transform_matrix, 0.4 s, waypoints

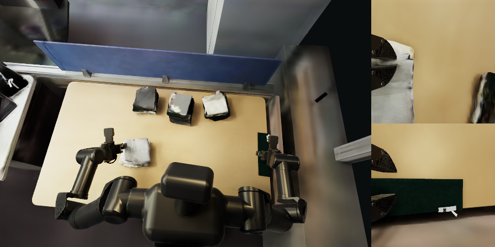R 361 -486 46, 34 -2 -94, -4 -100 1, 36. L 324 421 107, 40 -7 -91, 15 -98 14, 9. Camera 16 7 1424, 35 2 -94, 8 -100 1
right matrix: 0.940 -0.036 0.338 0.361 -0.030 -0.999 -0.020 -0.486 0.338 0.009 -0.941 0.046; gripper: 0.036
left matrix: 0.903 0.148 0.402 0.324 0.192 -0.979 -0.069 0.421 0.384 0.139 -0.913 0.107; gripper: 0.009

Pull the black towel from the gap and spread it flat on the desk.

right matrix: 0.941 -0.035 0.336 0.361 -0.030 -0.999 -0.021 -0.487 0.336 0.009 -0.942 0.046
left matrix: 0.917 0.154 0.369 0.323 0.198 -0.977 -0.084 0.435 0.347 0.150 -0.926 0.081; gripper: 0.000
